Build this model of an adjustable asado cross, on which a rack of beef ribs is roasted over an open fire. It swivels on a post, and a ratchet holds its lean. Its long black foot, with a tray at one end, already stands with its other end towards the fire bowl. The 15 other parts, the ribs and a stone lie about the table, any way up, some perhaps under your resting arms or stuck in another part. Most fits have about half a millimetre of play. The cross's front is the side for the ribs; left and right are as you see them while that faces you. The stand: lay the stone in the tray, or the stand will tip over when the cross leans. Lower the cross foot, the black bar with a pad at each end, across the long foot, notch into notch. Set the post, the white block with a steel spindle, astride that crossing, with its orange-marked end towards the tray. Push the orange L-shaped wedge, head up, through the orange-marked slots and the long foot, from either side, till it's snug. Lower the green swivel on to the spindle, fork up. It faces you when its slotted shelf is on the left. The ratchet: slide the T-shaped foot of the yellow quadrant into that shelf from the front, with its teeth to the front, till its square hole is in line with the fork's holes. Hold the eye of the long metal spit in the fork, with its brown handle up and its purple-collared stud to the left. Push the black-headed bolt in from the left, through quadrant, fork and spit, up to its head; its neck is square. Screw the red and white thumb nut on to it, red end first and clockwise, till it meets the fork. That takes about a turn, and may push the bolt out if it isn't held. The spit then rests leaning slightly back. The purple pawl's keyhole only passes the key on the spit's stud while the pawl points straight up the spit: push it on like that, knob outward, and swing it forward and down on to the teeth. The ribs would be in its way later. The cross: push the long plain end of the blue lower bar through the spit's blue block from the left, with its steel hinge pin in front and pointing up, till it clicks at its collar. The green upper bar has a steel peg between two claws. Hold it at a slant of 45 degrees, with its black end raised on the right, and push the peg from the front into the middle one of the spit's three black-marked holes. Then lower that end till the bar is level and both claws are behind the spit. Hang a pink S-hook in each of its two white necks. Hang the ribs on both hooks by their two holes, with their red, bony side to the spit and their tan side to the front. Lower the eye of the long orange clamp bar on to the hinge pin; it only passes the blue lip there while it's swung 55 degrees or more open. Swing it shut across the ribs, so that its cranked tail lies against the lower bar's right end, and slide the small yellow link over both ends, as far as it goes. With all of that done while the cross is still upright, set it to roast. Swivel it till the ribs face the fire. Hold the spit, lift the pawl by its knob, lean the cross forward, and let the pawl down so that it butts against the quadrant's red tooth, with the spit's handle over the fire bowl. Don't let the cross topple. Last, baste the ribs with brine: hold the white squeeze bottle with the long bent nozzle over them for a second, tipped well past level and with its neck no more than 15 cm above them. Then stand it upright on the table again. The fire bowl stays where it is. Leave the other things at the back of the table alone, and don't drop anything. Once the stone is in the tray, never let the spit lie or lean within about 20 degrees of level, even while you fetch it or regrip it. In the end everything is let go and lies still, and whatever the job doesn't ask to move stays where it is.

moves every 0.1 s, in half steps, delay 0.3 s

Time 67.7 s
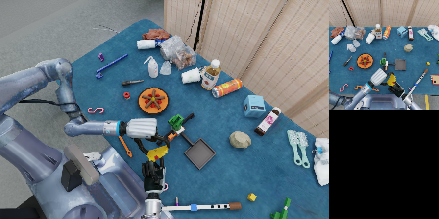C563 R490674288504423563521563575072e515635199 L493675295547561436586451515079e411626349

hold
hold
R500500500500500500514
R500500500500500500514
R500500500500500500513
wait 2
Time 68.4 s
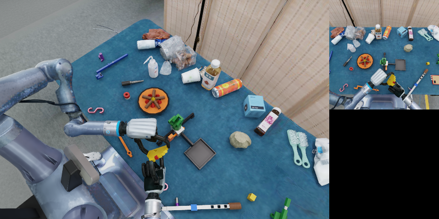C563 R490674288504423563521563575072e515635199 L493675295547561436586451516079e411626349

hold
R498504493500498500519
R498506487500498500519
R504524473497500492500
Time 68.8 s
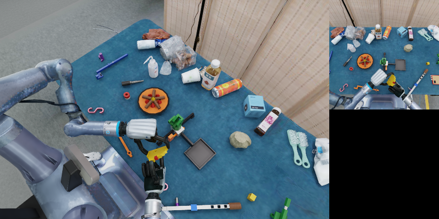C563 R490674288504423563522562575073e515635199 L492675295546561436586451515079e411626349

R509538462497500486495
R512528470494500480492 L488508527507500507490
R514506486495500476500 L474518553516502513490
R520498491495500476500 L468524567520502517490
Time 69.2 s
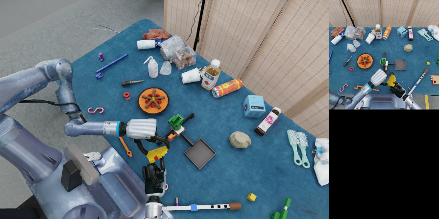C563 R491677285501423564523562575088e515635198 L492675295547561436586451515079e410625350

R515500493496500484500 L476518544514502514490
R515500493496500484500 L476516544514502511490
R515500493494500480500 L470520551517504514490
R523500491494500477500 L465524564520502517490
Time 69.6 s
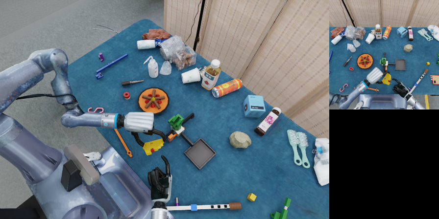C563 R494679281489426566533560573088e515634196 L488678304541571442589457510079e408618354

R514500494496500484500 L476516544514502511490
R514500494496500484500 L474518544514502511490
R515498493495500479500 L467520551517502514490
R523498491494502475500 L464524563519502515490
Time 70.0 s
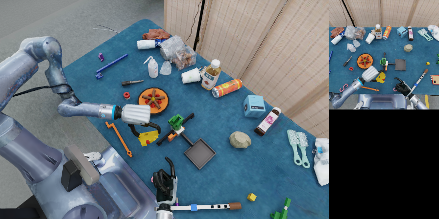C563 R497679280480430568540558571087e517630194 L483682314533580450593464504079e406609357

R517498494496502484500 L475516543514502511490
R515500493494500486494 L471518541513502510490
R517500491494498480494 L460520547514502511490
R523498491494500477500 L451526559519502513490
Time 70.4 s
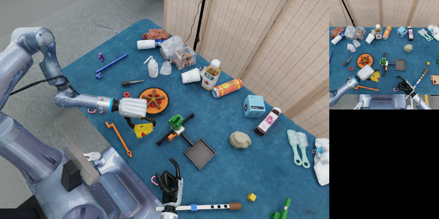C563 R500678279470435570549553569087e518627193 L477685324525588459596472499079e404602359

R514498494497500483500 L465518539514502508490
R514500494497500483500 L464518537514502508490
R517500491495500479500 L457522544516504510490
R523498491494502477500 L448528556517504514490
